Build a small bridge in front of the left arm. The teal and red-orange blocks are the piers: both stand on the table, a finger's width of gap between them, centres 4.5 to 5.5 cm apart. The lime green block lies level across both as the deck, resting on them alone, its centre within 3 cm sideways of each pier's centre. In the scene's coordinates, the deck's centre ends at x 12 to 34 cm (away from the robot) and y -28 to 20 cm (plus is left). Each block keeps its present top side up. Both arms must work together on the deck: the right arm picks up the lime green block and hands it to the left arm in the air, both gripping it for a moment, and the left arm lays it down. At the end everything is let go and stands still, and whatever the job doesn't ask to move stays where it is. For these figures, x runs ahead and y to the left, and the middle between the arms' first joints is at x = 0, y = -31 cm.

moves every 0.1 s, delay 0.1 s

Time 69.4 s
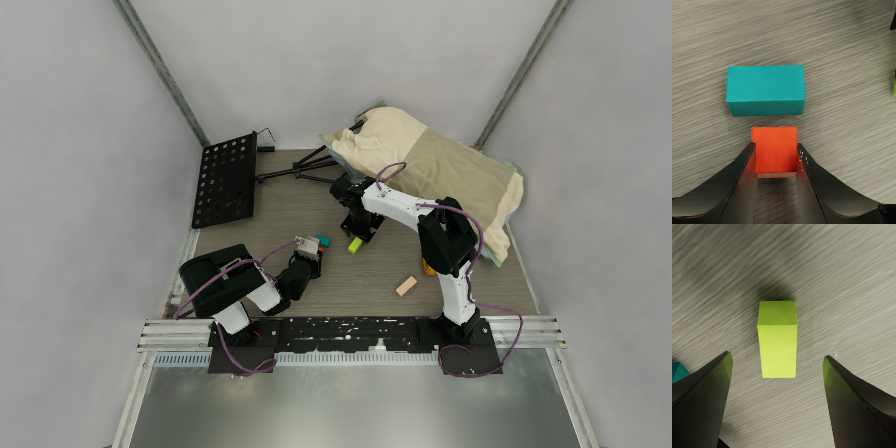C561 R515708351513599511580496440059 L484711341536529589593497463025

R500498501 L493505499499498502490
R500498501 L493505499499498502490
R500498501 L493504499
R500498501 L494504500
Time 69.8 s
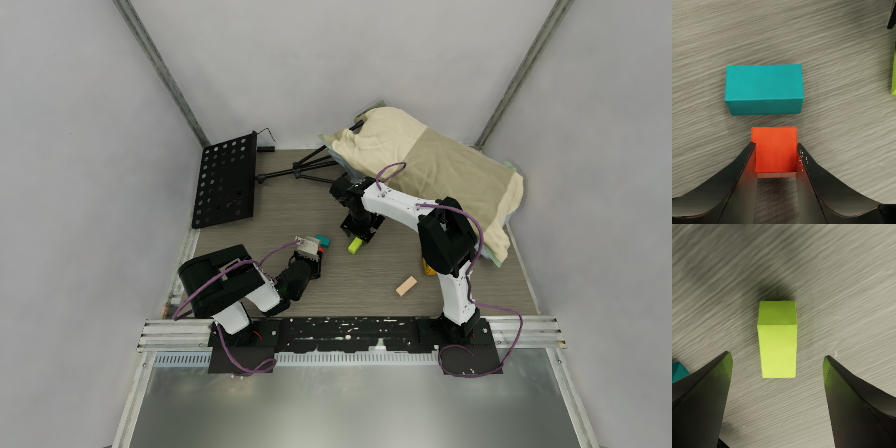C561 R515708351513599511580496440059 L483712340536529589593498463025

R500498501 L496503500
R500498501 L498501501
L498501501
hold
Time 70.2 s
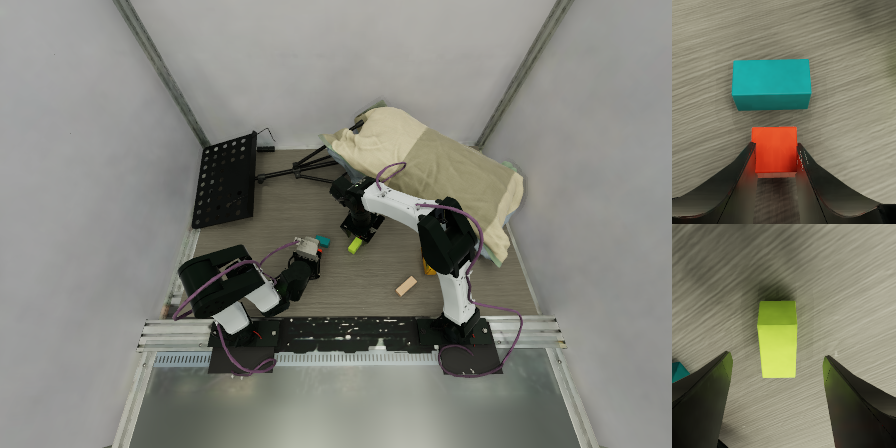C561 R515708351513599511580496440059 L482712340534530589593499464025

hold
hold
hold
hold
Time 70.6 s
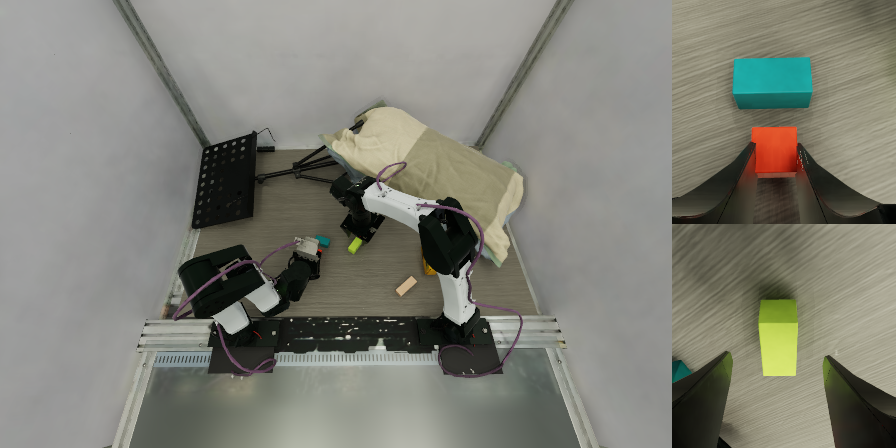C561 R515708351513599511580497440059 L482712340534530589593499464025

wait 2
R501510501 L501502500
R501520502 L501505501499500501490
R502525502499499500500 L501506501
R501527502 L502507501
R500521504500498500491 L502505502
R500518503500499500491 L503502502
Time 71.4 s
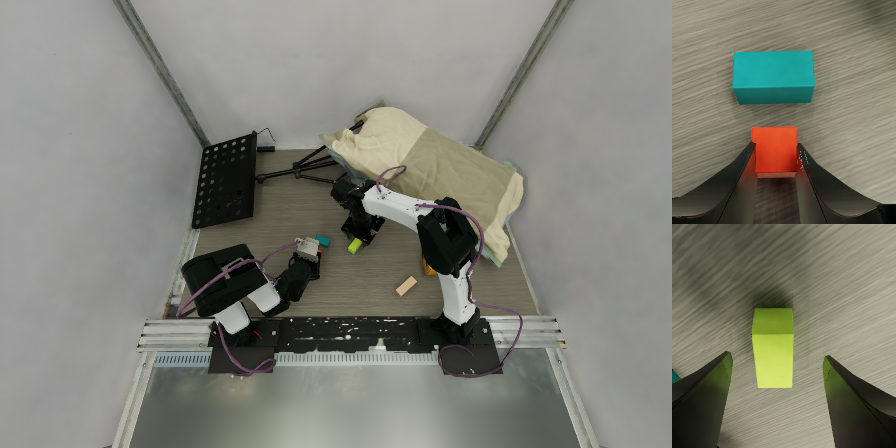C561 R515711350513599511580497440058 L482714340534531589594500465025

R501516502499499499493 L502502501
R501515501 L502502501
R502514501 L502502501
R502514501 L502502501
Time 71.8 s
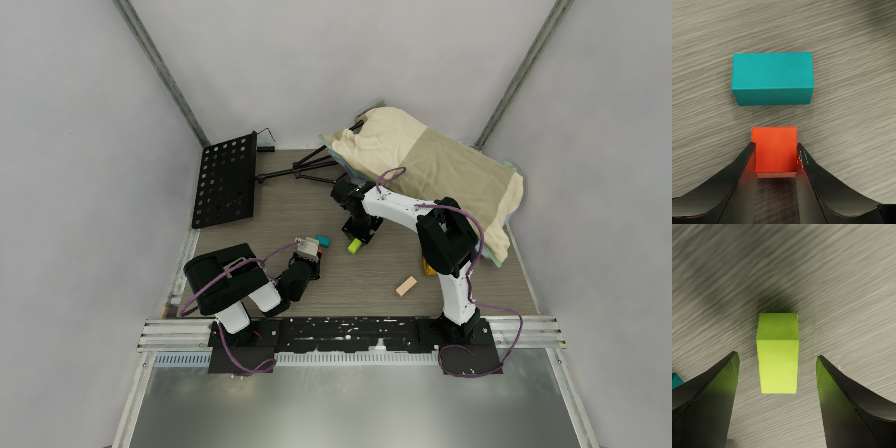C561 R515712351512599513580498440051 L482714340534530589594499465025

R502514500498499498494 L502502501499500501525
R502513500498499498494 L501502501499500501525
R502508499499500499495 L501502500499500501524
R501502500
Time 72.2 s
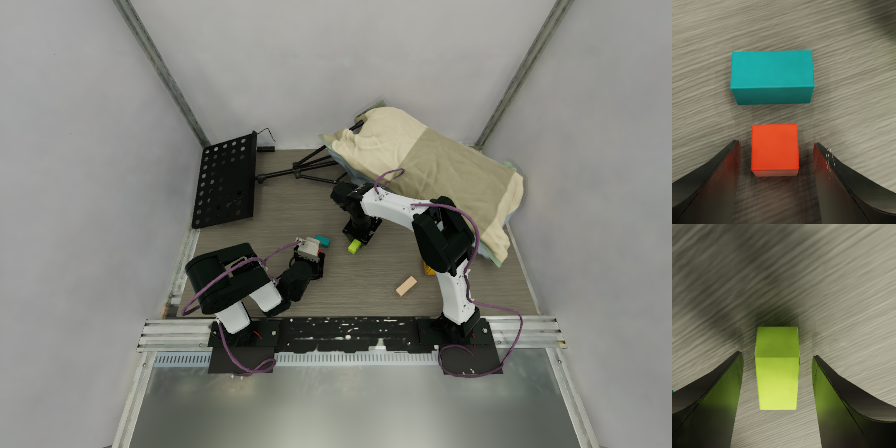C561 R515715351513599511581496441045 L482715340533531589594500465047

L502498501
R499497501 L502497501
R499497501 L502497501
R499497500500500500493 L497489490
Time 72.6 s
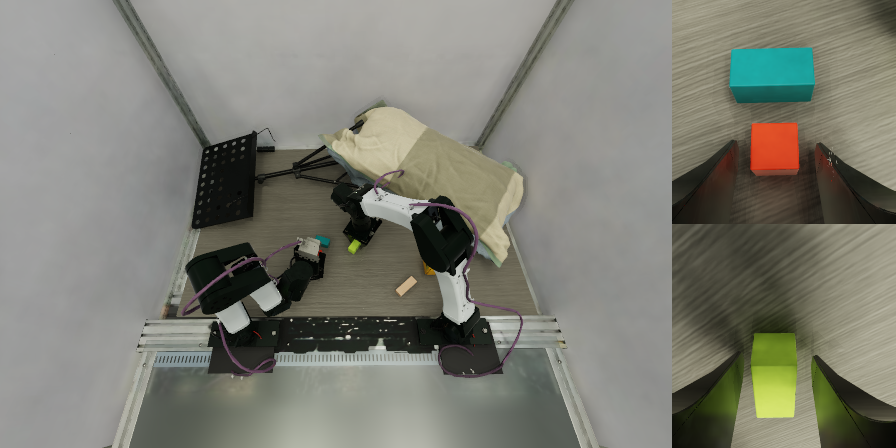C561 R515716351513599511581496441045 L482715340533532589594500465049

R499497500500500500493 L493480478
R499497500500500500495 L491477476
R499497500500500500461 L490475471
R499497500500500500462 L486484470498497505500
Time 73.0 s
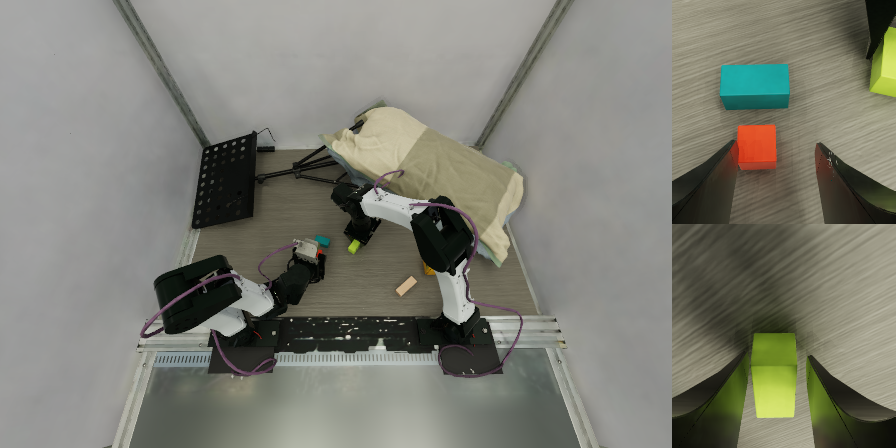C561 R515716351513599511581496441032 L484705336537526589593495463049

R499497501500500500475 L485493470497497509500
R499497501500500500477 L493488475498497508507
R499497501501500501477 L502485481500495508507
R499498501501500501477 L505486487500495507505
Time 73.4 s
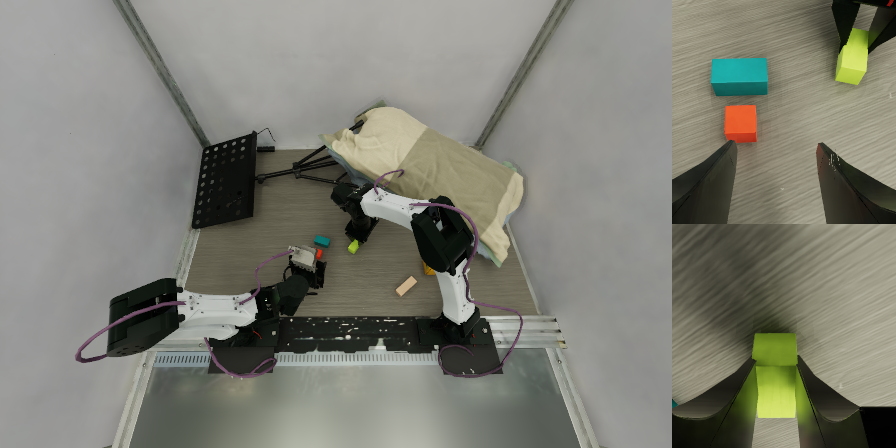C561 R515716351513599511581496441024 L486697326539527588592495461055

L507484490502495505500
L504485493502495504500
R500484498 L500490496502495504500
R499469497 L499495497502496503500
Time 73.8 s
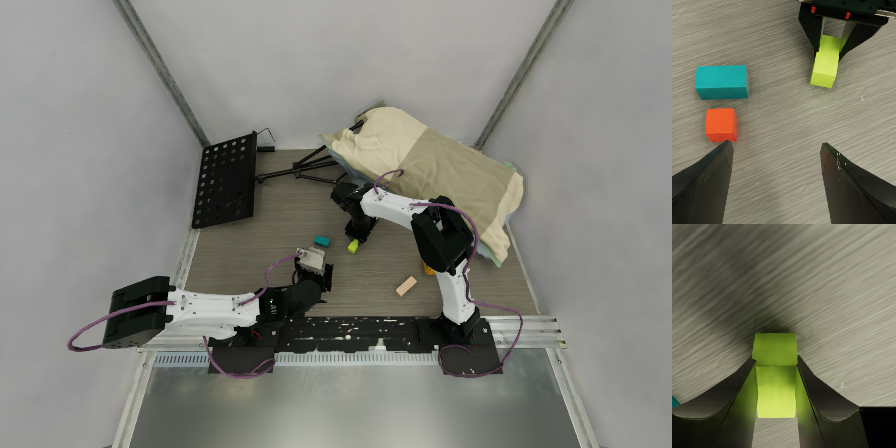C561 R515716351513599511581496441024 L490692323538526589592496462055

R498462497 L494501500501496504500
R487457493501496501490 L493503501501497504500
R480458487500493501490 L495502501501498503500
R475463482500490500490 L496500501
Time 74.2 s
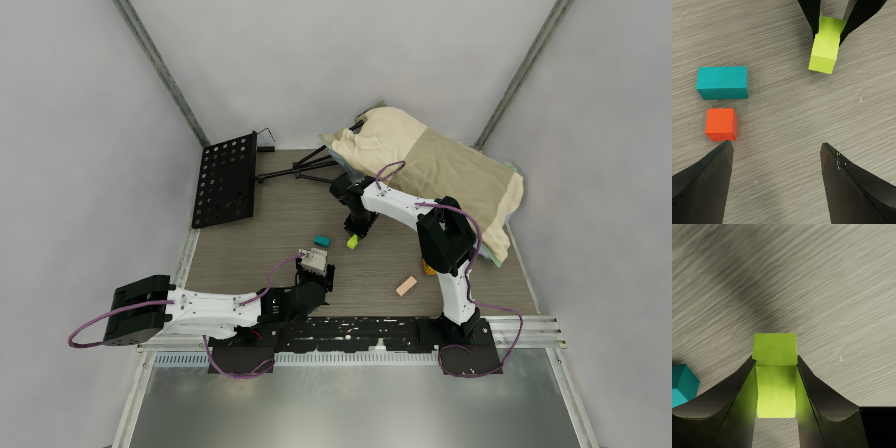C561 R513707352512599512581497441024 L490692323536527590593498464055

R470472477499487499490 L497500500
R473482476498486498490 L498500500
R477489479497487497490
R481498482496489496490
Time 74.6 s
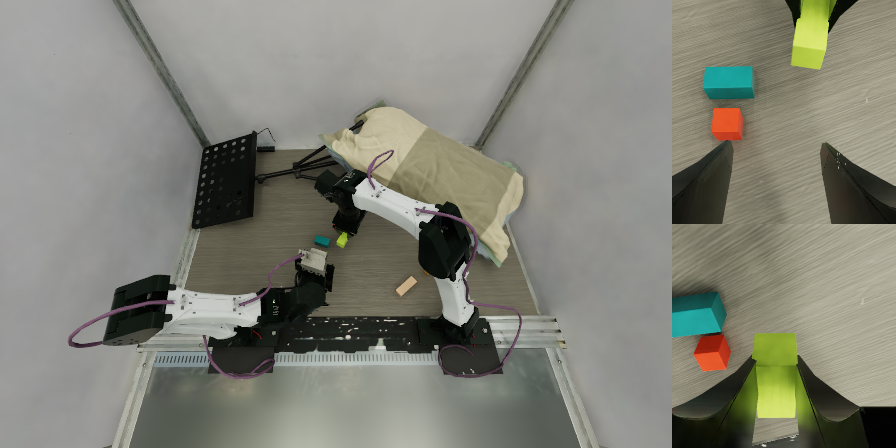C561 R504695348508598516587501451024 L489692323534526590594500465055

R487504486496492496490
R489506487497492496490
R490504488497493497490
R488503489498493498490
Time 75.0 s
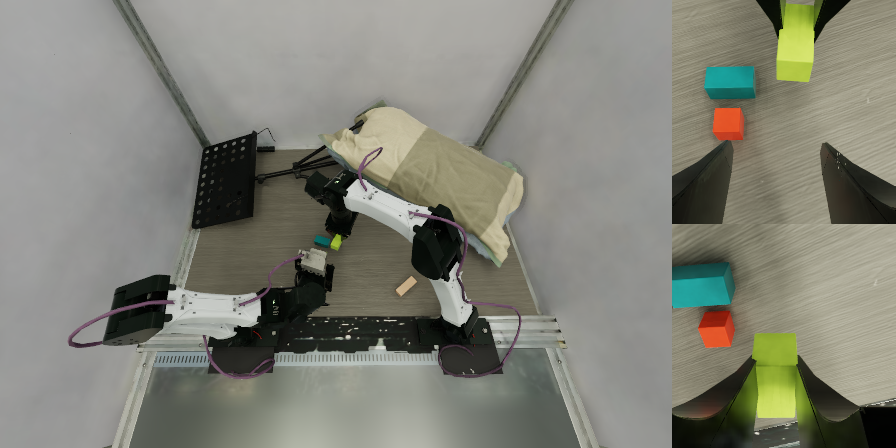C561 R499694346508598515590499457024 L489692323534526590594500465055

R488504490498494498490
R489505490498494498490
R489505491498494498490
R489505491498494498490
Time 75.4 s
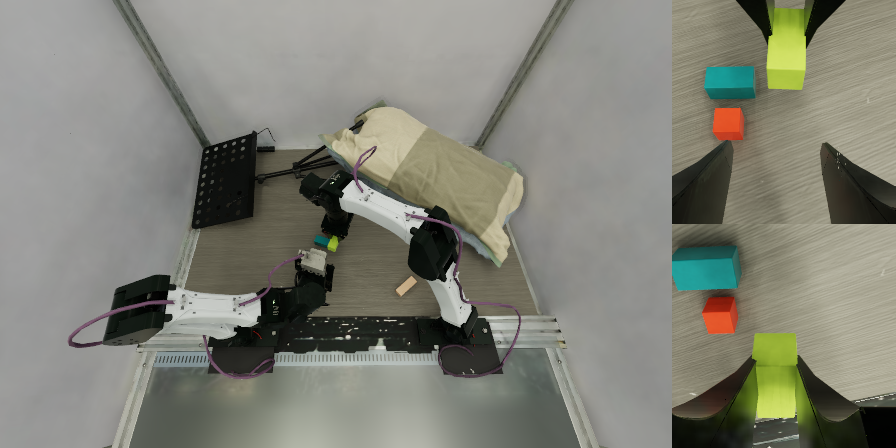C561 R497693344508598516592499460024 L489692323534526590594500465055

R492506492498495498490
R494507493498496498490
R496507494498497498490
R496507495498497498490
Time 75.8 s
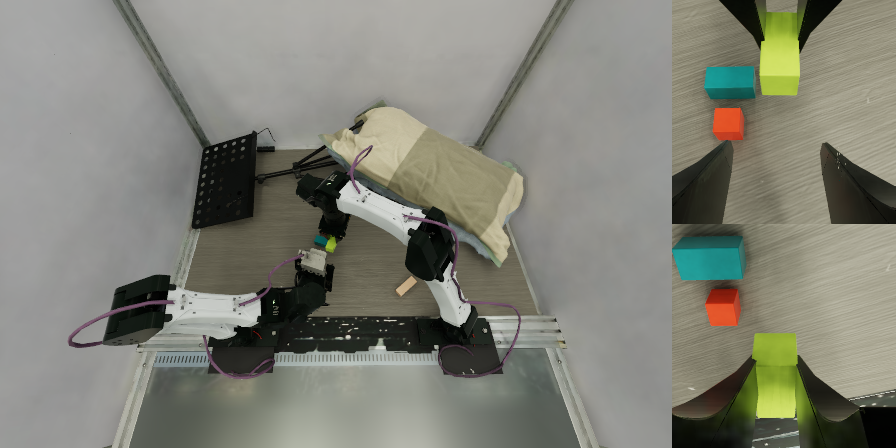C561 R495692343508598516593498463024 L489692323534526590594500465055

R496507495498497498490
R496508495498497498490
R497507495498498499490
R497504496
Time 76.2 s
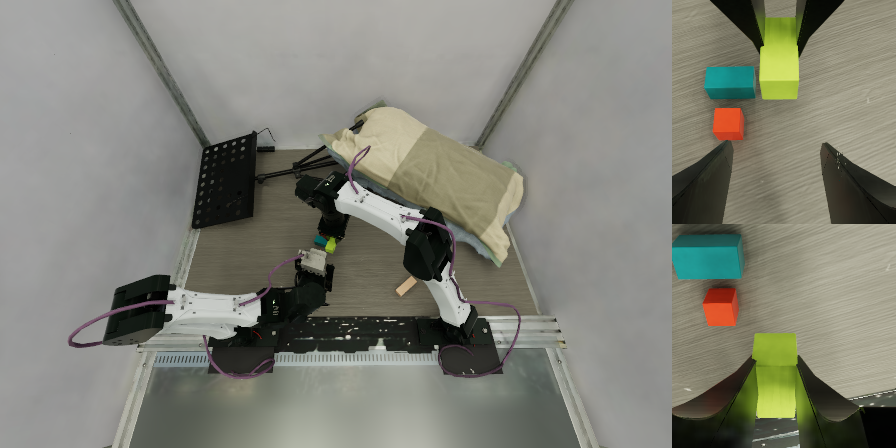C561 R495693343509598515593497464024 L489692323534526590594500465055

R498501498
hold
hold
L504500509
L507500517
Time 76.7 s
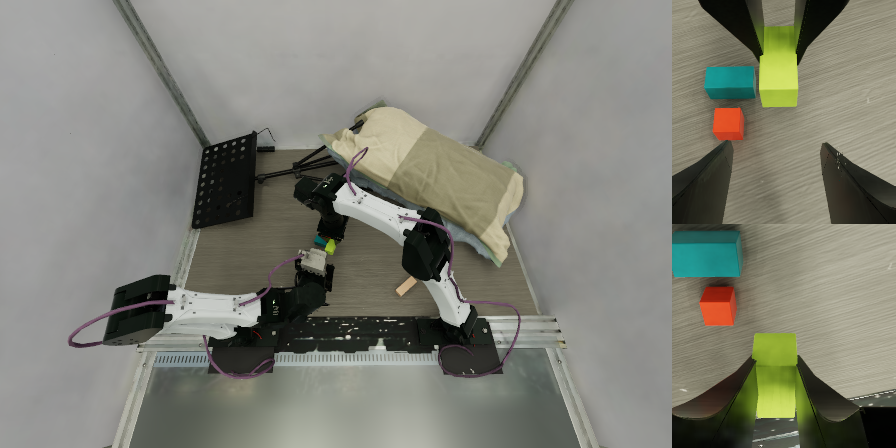C561 R494694342509599514594496465024 L489692323534526590594500465055

L509499520
L510497521
L512494517500501496500
L512494515501501496500
